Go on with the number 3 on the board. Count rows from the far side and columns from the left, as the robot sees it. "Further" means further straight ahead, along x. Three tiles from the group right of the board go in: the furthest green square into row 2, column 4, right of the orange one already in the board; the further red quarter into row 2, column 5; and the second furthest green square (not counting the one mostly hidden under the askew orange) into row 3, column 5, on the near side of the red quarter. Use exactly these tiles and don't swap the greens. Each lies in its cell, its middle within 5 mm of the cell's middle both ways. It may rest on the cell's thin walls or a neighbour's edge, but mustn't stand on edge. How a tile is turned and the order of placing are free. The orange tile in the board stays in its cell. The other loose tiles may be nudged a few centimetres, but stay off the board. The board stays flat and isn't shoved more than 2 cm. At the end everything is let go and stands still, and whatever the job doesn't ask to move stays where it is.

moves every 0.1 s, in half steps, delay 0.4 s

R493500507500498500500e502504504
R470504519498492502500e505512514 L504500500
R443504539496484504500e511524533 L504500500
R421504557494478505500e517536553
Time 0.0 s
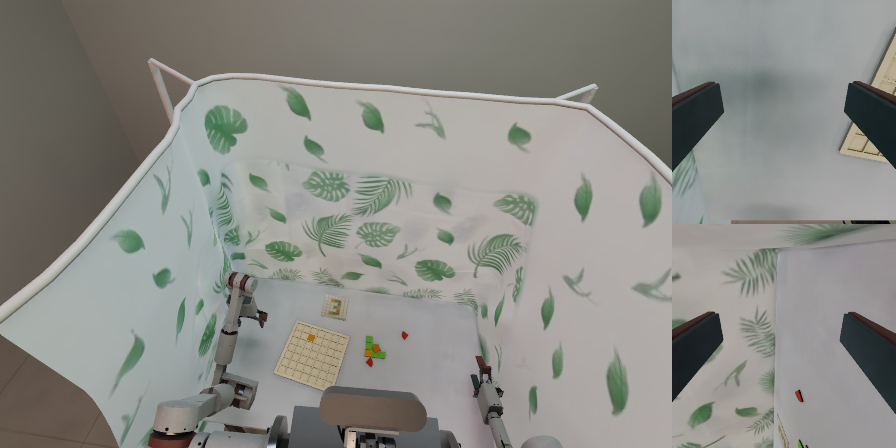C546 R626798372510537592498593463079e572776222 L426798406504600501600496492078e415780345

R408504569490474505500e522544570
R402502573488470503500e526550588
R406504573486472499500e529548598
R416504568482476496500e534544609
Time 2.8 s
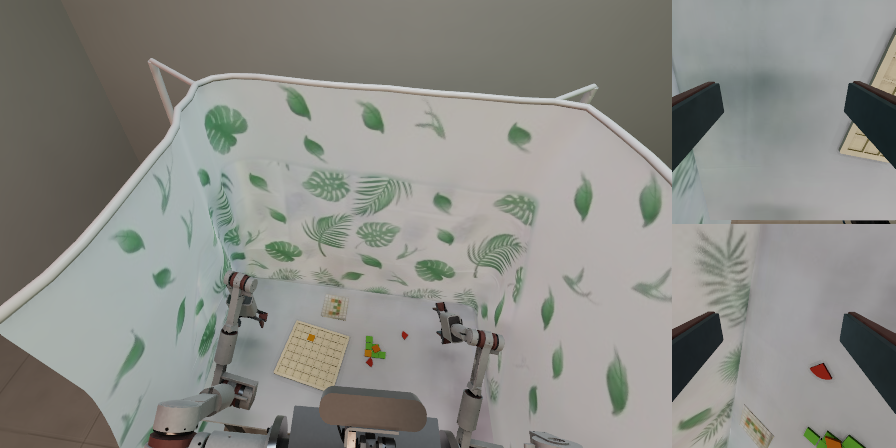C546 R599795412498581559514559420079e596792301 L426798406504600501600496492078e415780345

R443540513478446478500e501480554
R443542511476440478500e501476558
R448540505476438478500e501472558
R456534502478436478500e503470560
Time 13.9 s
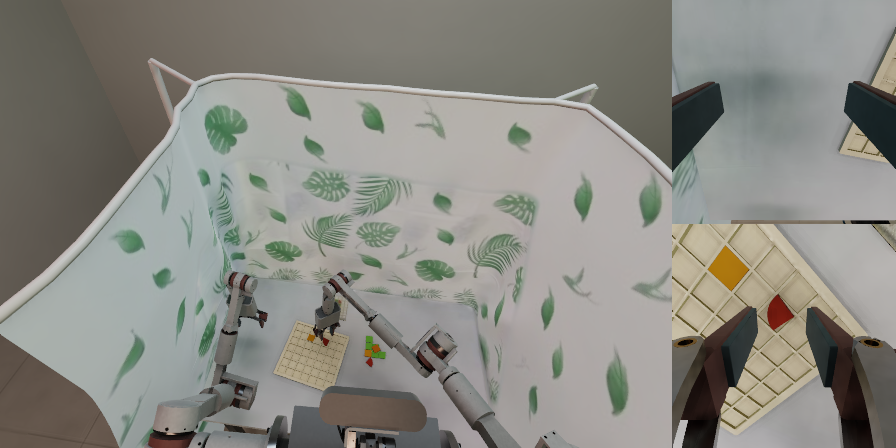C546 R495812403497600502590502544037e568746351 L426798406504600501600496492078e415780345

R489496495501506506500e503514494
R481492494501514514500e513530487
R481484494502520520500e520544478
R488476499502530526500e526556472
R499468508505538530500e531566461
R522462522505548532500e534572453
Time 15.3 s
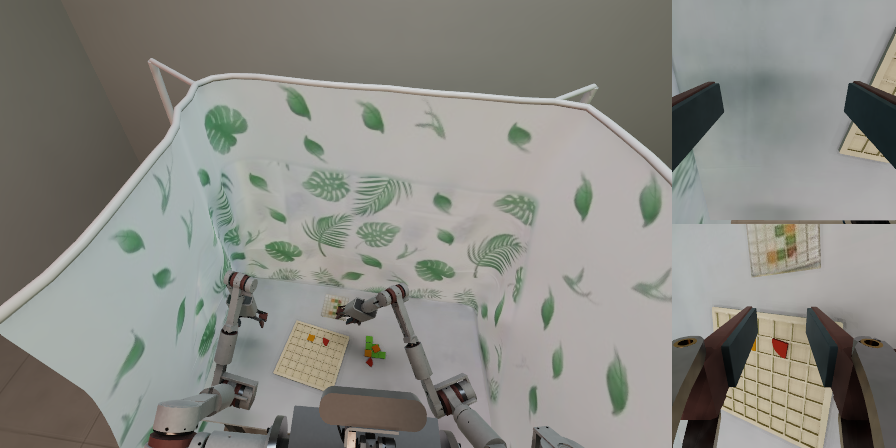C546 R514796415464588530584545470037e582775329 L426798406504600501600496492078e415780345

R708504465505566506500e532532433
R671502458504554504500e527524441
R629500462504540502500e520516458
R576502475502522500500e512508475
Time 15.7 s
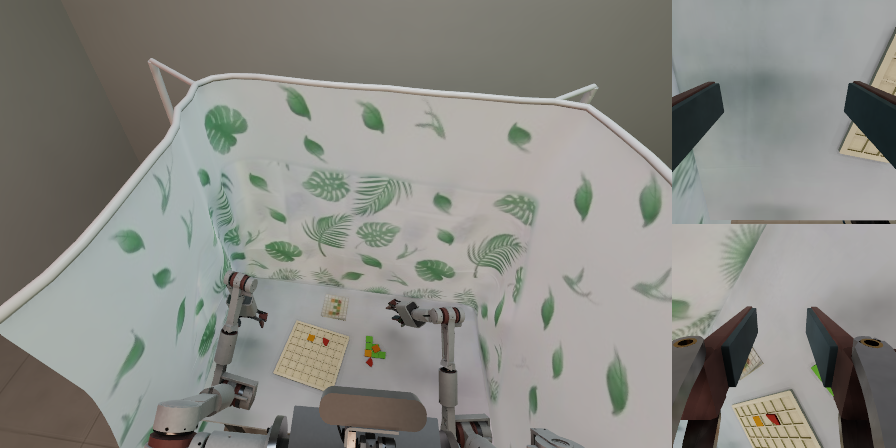C546 R563794419479583552545556430037e590787312 L426798406504600501600496492078e415780345

R527502491500508500500e503502494
R504500500
hold
hold
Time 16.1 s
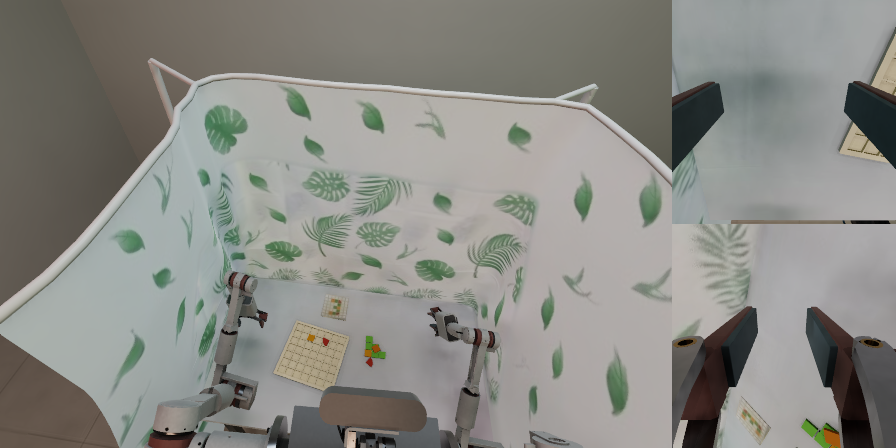C546 R596795412497581559516559420037e595792302 L426798406504600501600496492078e415780345

hold
L514504505e504500502
L552510517498504498500e519494510
L599518529495508494500e536488521
L646526537495508492500e553482527
L684530534495510494500e567474532
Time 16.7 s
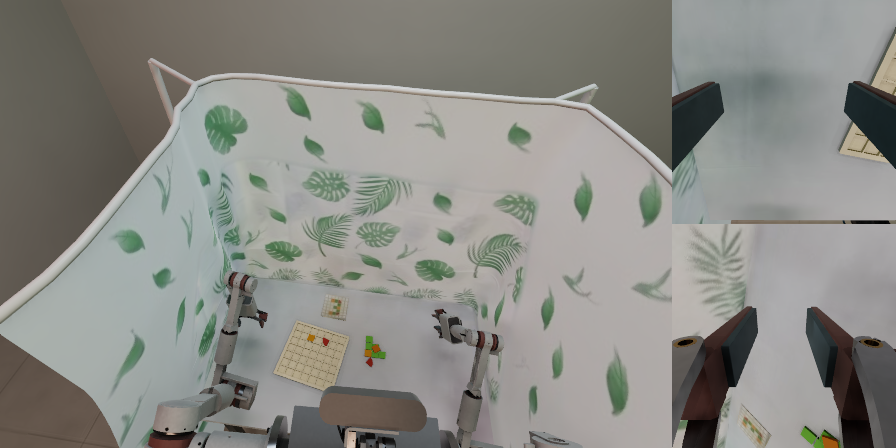C546 R598795411498581559514558420037e596792300 L427798406504600501600497492078e416779345

L711530521494512497500e578466537
L725528506494512499500e586456538
L722530488496510500500e587452534
L710528473500508504500e587448530
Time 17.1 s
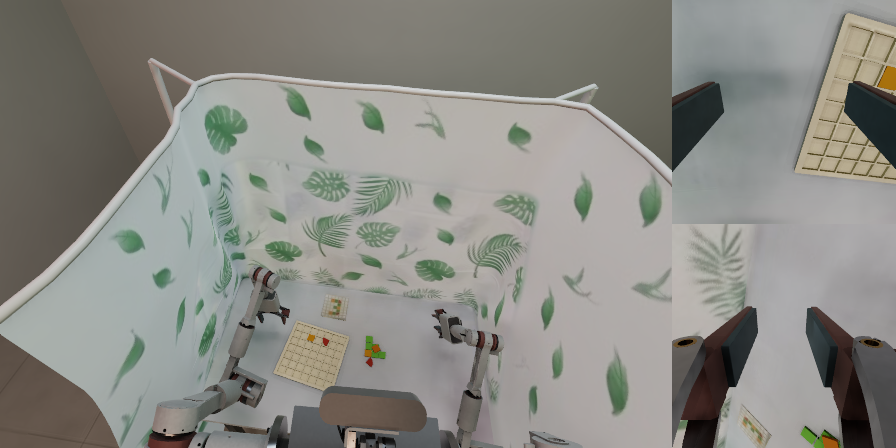C546 R598795411498581559514558420037e596792300 L451803413507600498599492488078e425776350

L687530463501506508500e587444524
L657528462503504510500e582444519
L625526465505500510500e570448514
L594520471507498507500e557456507
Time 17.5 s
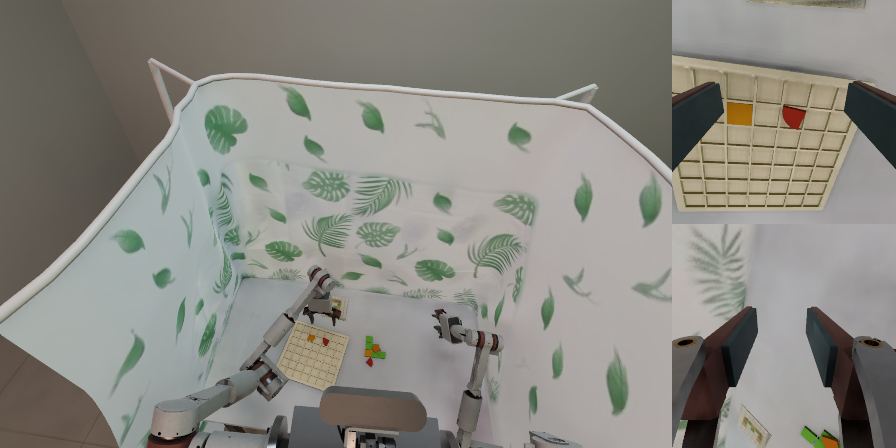C546 R598795411498581559514558420037e596792300 L499810413508599494598491482078e442767357

L565512482507500505500e542468502
L537508491e526480502
L512502497e508492501
hold
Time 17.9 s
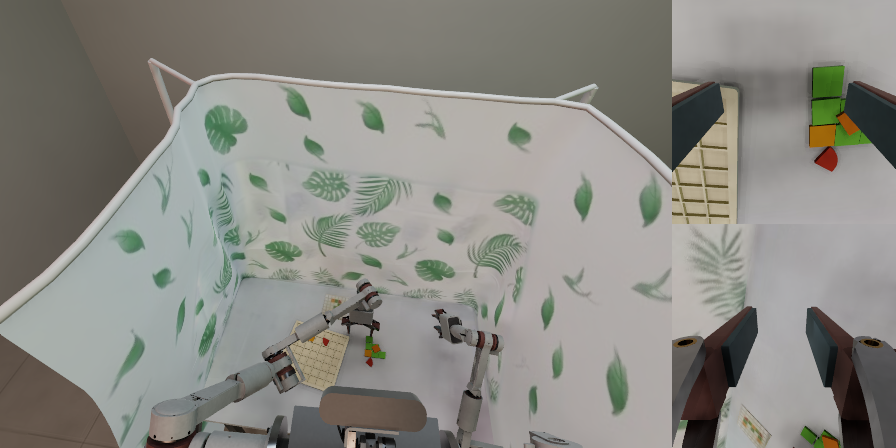C546 R598795411498581559514558420037e596792300 L531816406502600496598497481078e458756361

hold
hold
hold
L500502502502496500460
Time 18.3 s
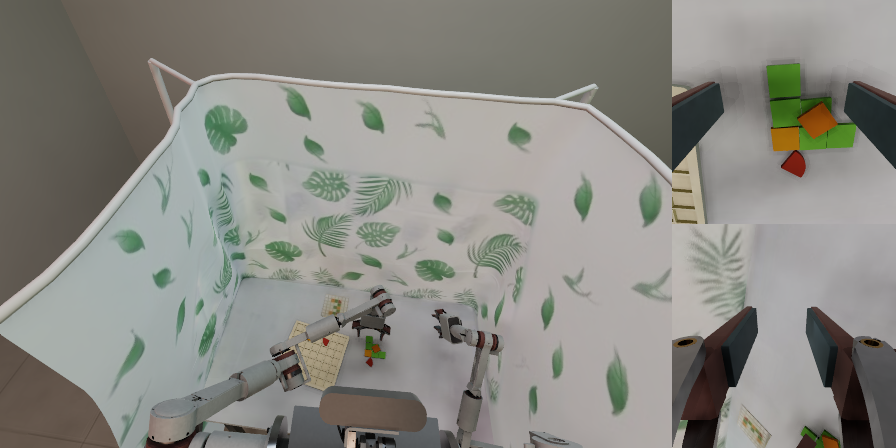C546 R598795411498581559514558420037e596792300 L538818404501600498598499481078e463752361

L502506502502494500460
L502510502500496502470
L500508504500494502490
L500506504500494500500
L500506504502494500500
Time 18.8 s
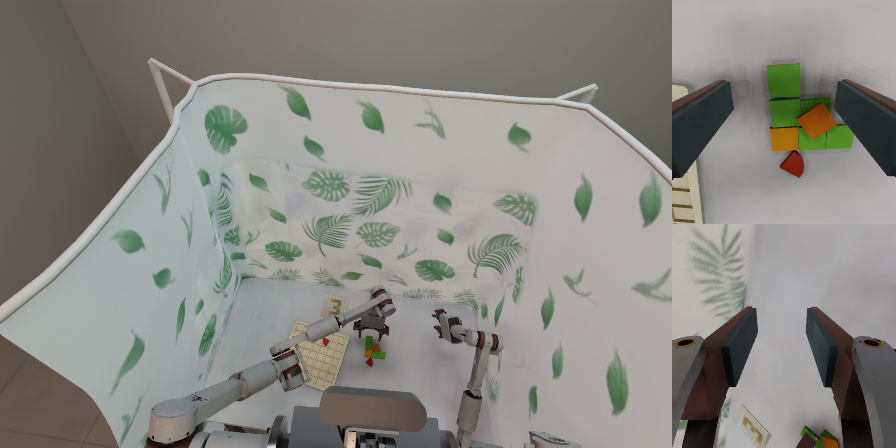C546 R598795411498581559514558420037e596792300 L538818404501600498598499482059e463752361

L500510502
L500510502e493496507
L498510500e493496509
L500506500
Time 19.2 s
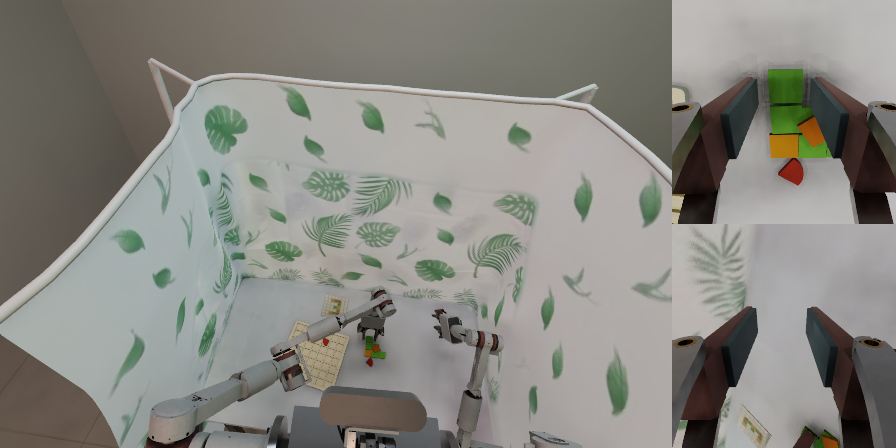C546 R598795411498581559514558420037e596792300 L538820405500600499599500486037e464752361

L500506502
L500504502
hold
L500502500
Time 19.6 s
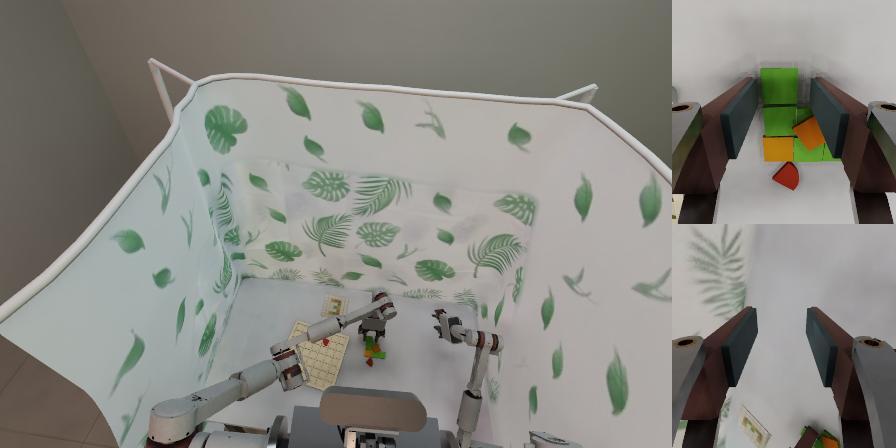C546 R598795411498581559514558420037e596792300 L539821404500600499599500486037e464752362

hold
L500504500
L500504502500500500480
L500502500500500500480
L500500500500500500488
L500500500500500500495
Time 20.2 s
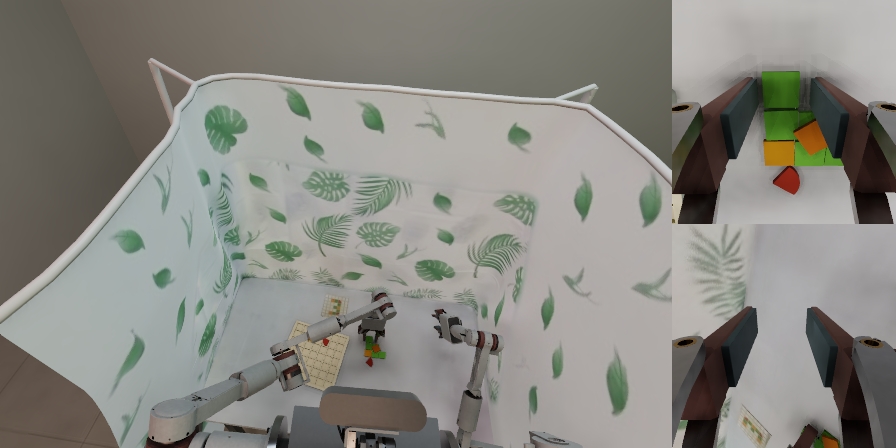C546 R598795411498581559514558420037e596792300 L539822404500600499599500487037e464752362

L500502500500500500494
L500502500500500500494
L498500500500500500494
L500492500500500500504
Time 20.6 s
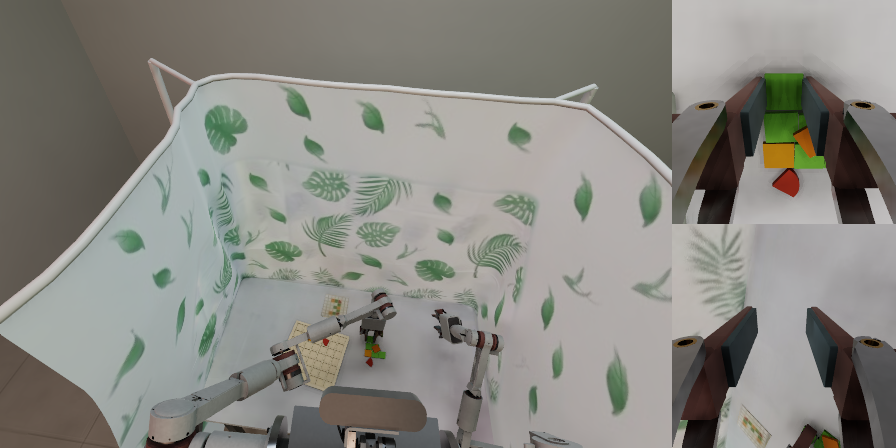C546 R598795411498581559514558420037e596792300 L539822405500600499599500487025e463752362

L500482500
L492460499
L486444499
L492466503
L498494502
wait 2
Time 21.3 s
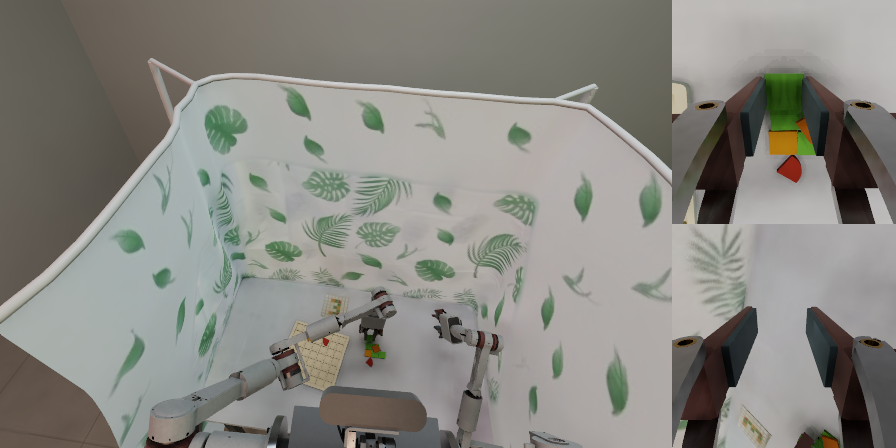C546 R598795411498581559514558420037e596792300 L537817404499600499599501486025e463751362

hold
hold
hold
hold
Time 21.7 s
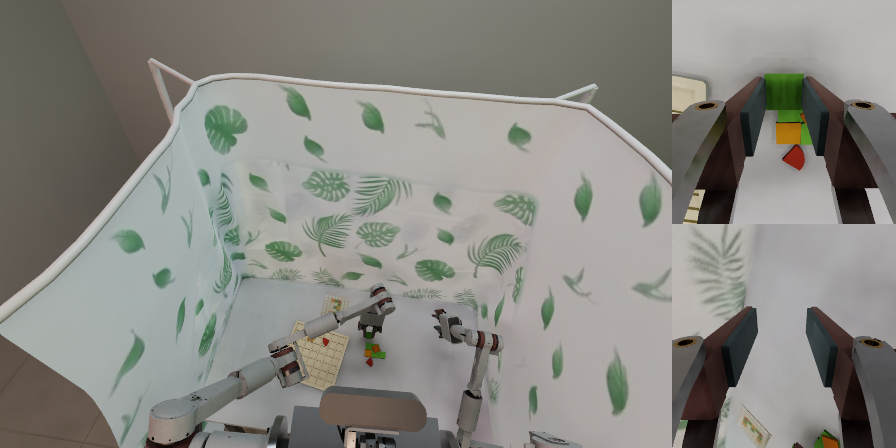C546 R598795411498581559514558420037e596792300 L537814405499600500599501486025e462751363

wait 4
L500498500500502500500e500504496
L492494501500508498500e497520488
L480492502501516494500e490540475
L464492505501520494500e487556463
L442494507501518494500e486562451
L416500508502514496500e483570441
L394508506502510498500e482568435
L377518497498506500500e484564431
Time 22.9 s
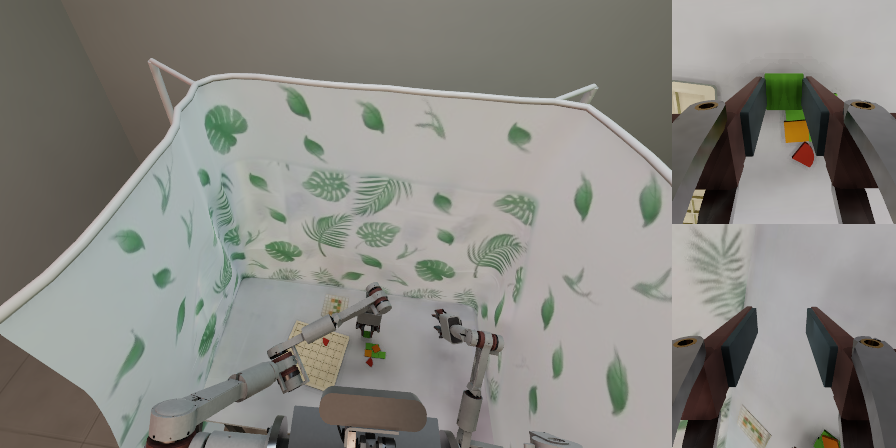C546 R598795411498581559514558420037e596792300 L534812405502600501597498478025e461756359

L371520490496502502500e486554435
L378522479496498504500e487546441
L403522477496498504500e490534453
L440514483496498504500e495518472
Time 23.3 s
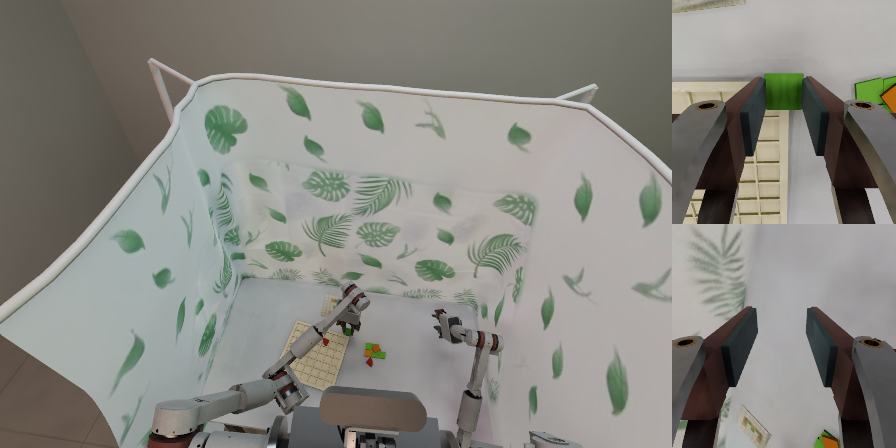C546 R598795411498581559514558420037e596792300 L514812407504600502594497467025e458770348

L477506492e499506490
L496502498
hold
hold
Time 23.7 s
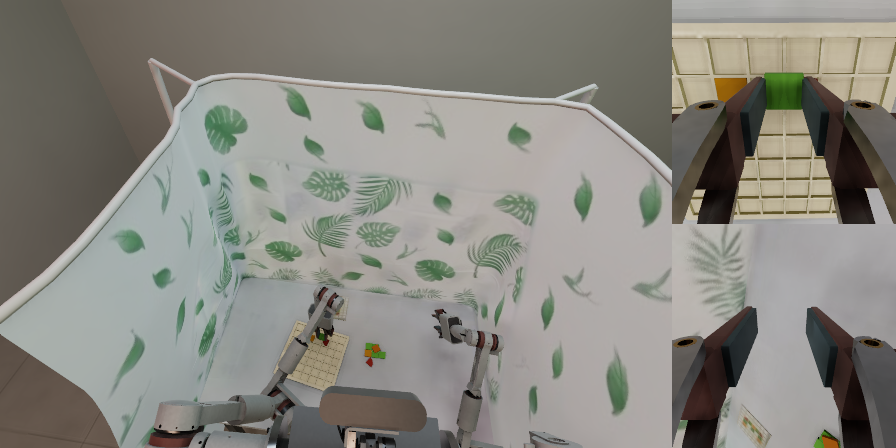C546 R598795411498581559514558420037e596792300 L490817404501600499594499467025e455778337

hold
L498502500
L498504500
L498504500e465504517
L498504500e454504524
L492506505
L494506505
L496506500e465500517
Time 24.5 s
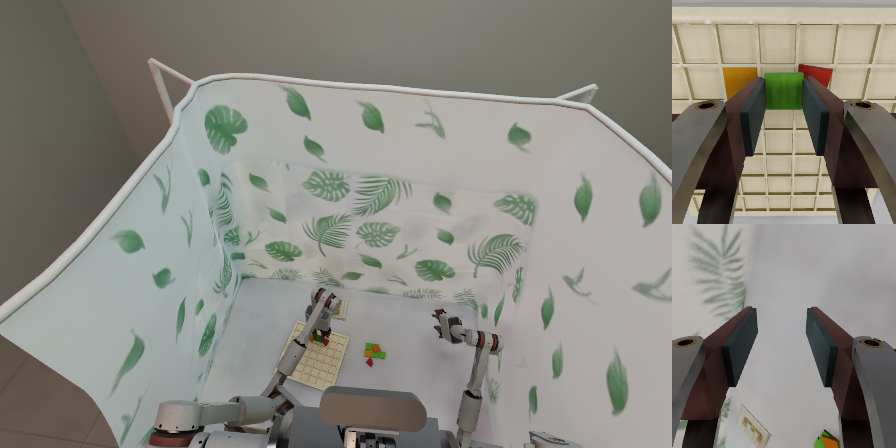C546 R598795411498581559514558420037e596792300 L489818403500600498595499468025e454779336

L498504500e458500522
L494504503
L496504502
L498504500
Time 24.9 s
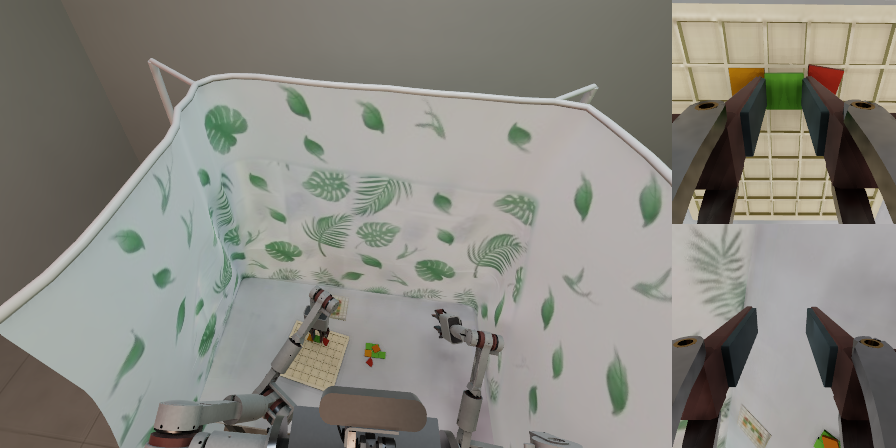C546 R598795411498581559514558420037e596792300 L488819403500600498595499468025e448780339

Le475498514
Le475498514
L496500504
hold
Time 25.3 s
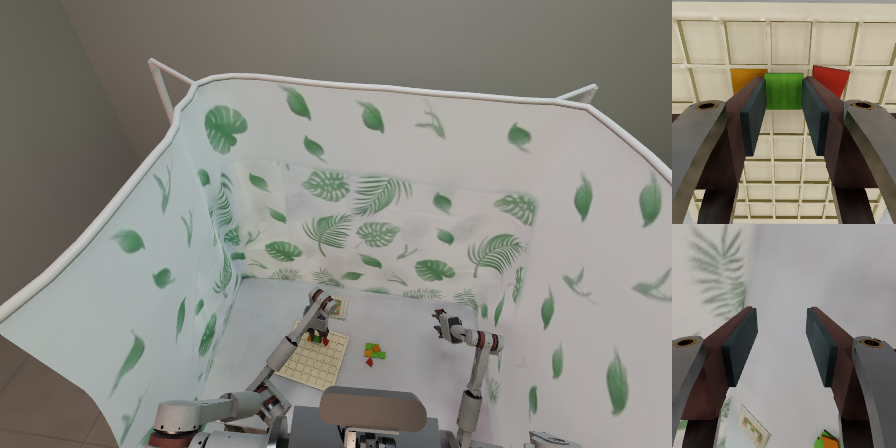C546 R598795411498581559514558420037e596792300 L487820404499600498595500468025e443780342

hold
hold
hold
hold
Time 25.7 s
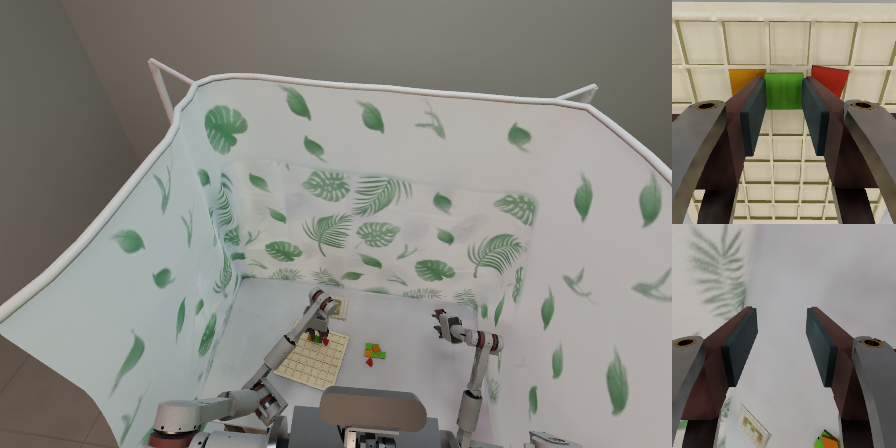C546 R598795411498581559514558420037e596792300 L487820404499600498595500468025e441779343

L502500500500502498500
hold
Le489496509
Le489496509
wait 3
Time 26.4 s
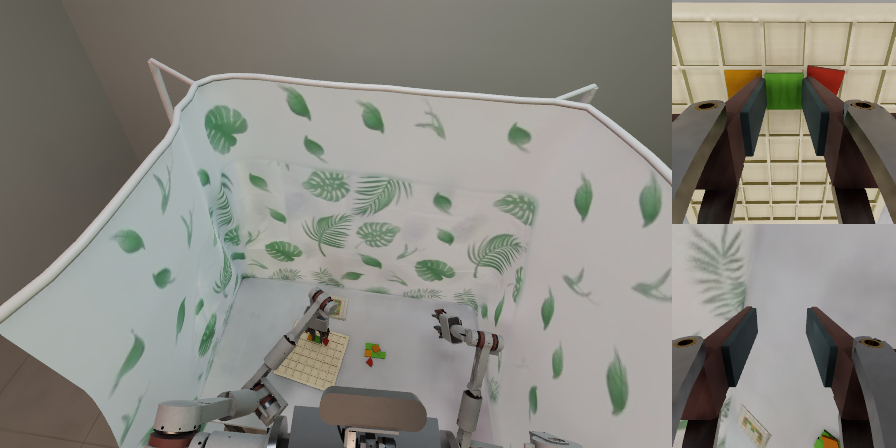C546 R598795411498581559514558420037e596792300 L487820403500600498595499467025e440779343

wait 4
L502500500
hold
L502500500500500500508
Le479494516
L500500500500500500514e479494516
L496500502500500502507
hold
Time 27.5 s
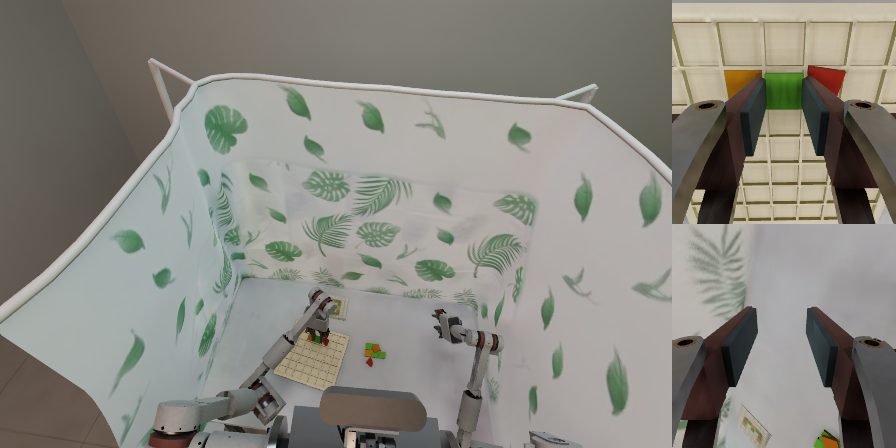C546 R598795411498581559514558420037e596792300 L487820403500600498594499467025e439779344

hold
hold
hold
hold
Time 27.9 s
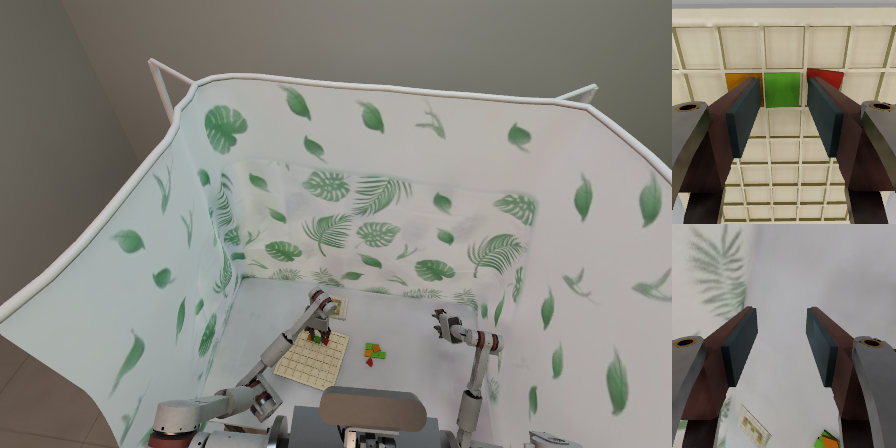C546 R598795411498581559514558420037e596792300 L488820404500600499594499467033e437778346

L500490500500500500506
L500480500500500500506
L500464500500500500505
L502452500e494480527
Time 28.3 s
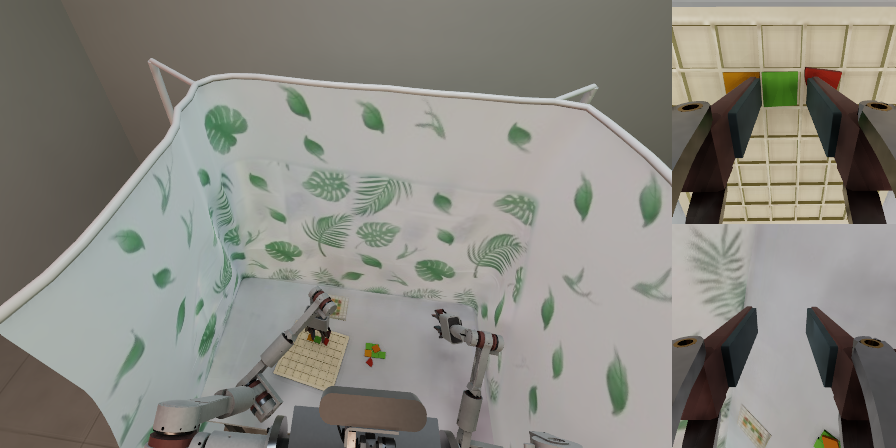C546 R598795411498581559514558420037e596792300 L488820404501600498594499467033e437778346

L502472502e490486521
L500492504
hold
hold
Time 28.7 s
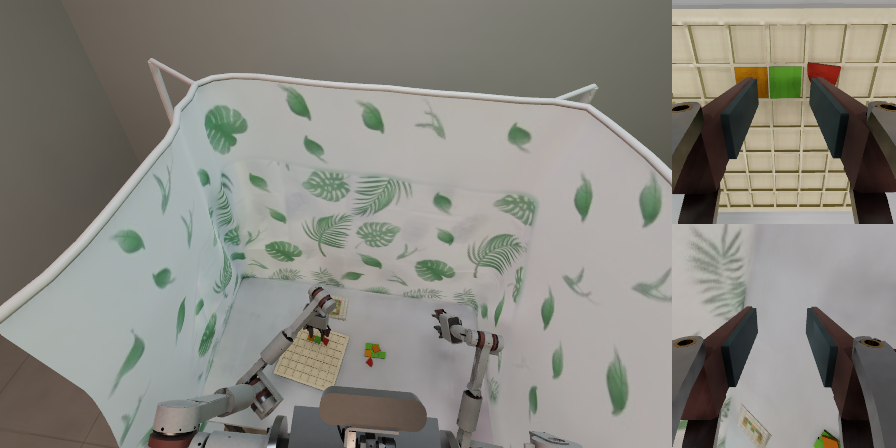C546 R598795411498581559514558420037e596792300 L488814404500600498594499467037e437777348

L516502501e506496503
L558508499498494498500e525484512
L606516494498490498500e548472520
L636518490498488500500e565458526
L647520483498484500500e573450528
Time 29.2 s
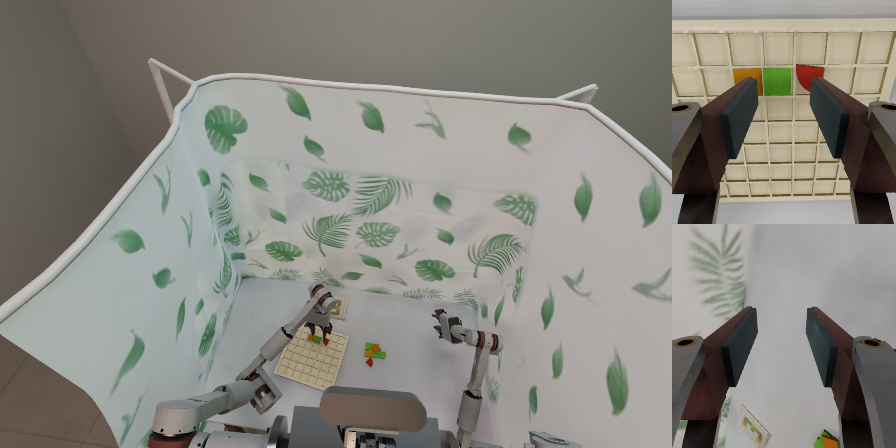C546 R598795411498581559514558420037e596792300 L489812404501600498594499467037e438774351

L639520481502482502500e572446524
L619518481502482502500e568448518
L587514484502484504500e555456513
L549508492502490504500e535470507
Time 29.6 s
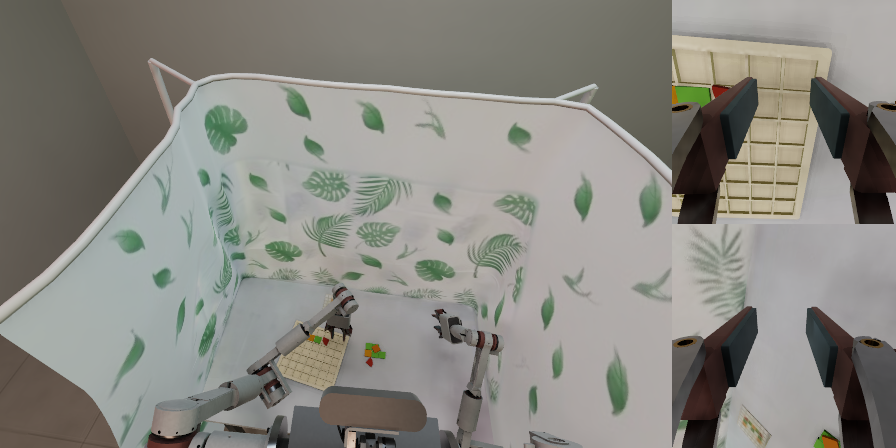C546 R598795411498581559514558420037e596792300 L511816402501600497597498477037e447768355

L518502498e510490503
L502500500
hold
hold
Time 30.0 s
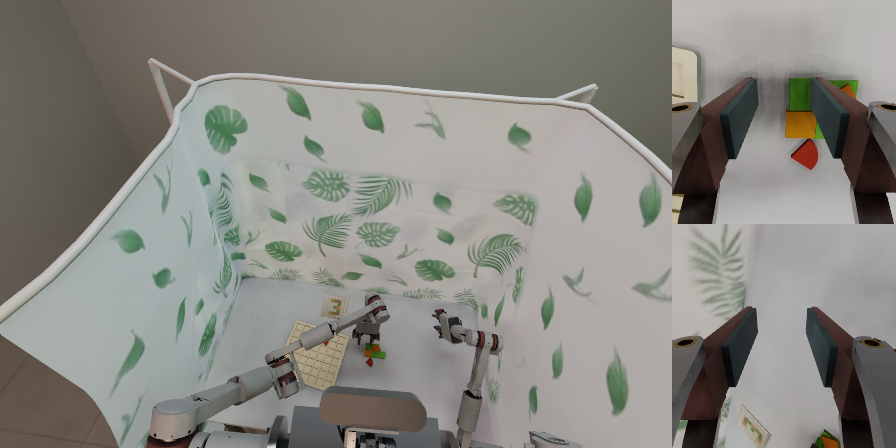C546 R598795411498581559514558420037e596792300 L534820399500600498599500489037e459759358

hold
hold
L500498500500500500463
L502498502500498498463
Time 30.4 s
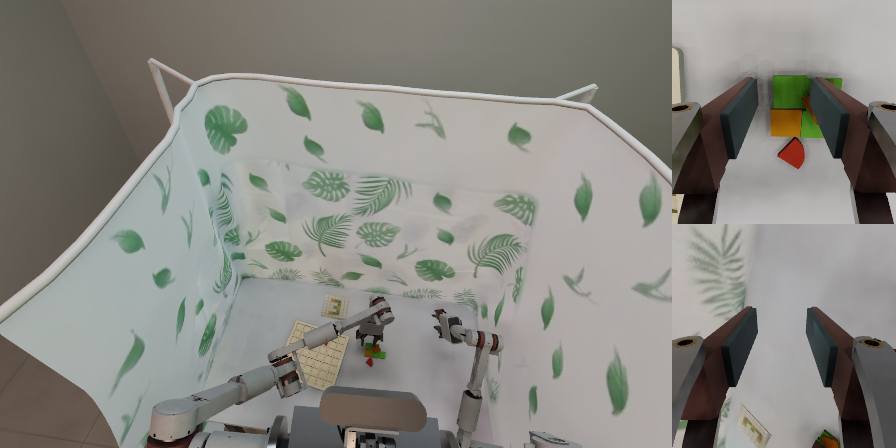C546 R598795411498581559514558420037e596792300 L536820398500600499599500490037e461757359

L500500502500498498476
L500500500500500500495
L502498500
L500496500
L500500500
